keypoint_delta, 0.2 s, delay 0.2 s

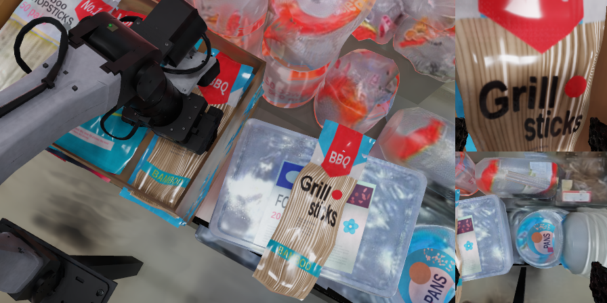R 299 476 -24, 22 88 42, 87 2 -50, 94. L -59 699 181, 26 96 -13, 85 -29 -44, 88. Camera 899, 0 98 21, 100 0 0

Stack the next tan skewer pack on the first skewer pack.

R500500500 L511505499473522513473493508
